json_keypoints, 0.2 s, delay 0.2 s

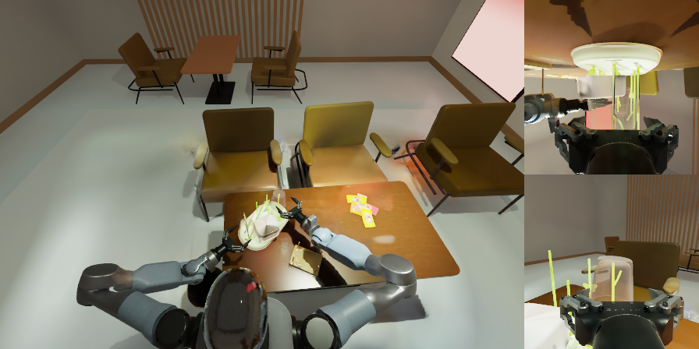R 628 -141 129, 79 60 -13, 61 -79 1, 103. L 439 58 127, 70 -71 -7, 71 70 0, 103. Camera -56 -68 1175, 64 4 -76, 3 -100 -2
{"right": {"points": [533.1, -213.5, 143.8, 590.0, -92.3, 128.2, 665.0, -189.7, 129.0]}, "left": {"points": [355.1, 142.6, 135.2, 482.9, 100.8, 126.4, 395.9, 14.4, 126.8]}}

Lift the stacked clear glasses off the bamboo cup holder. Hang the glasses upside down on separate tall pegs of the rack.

{"right": {"points": [504.4, -229.0, 194.6, 559.6, -106.8, 179.8, 636.2, -203.6, 180.3]}, "left": {"points": [329.4, 164.9, 186.5, 457.6, 123.5, 178.3, 370.1, 36.4, 179.3]}}
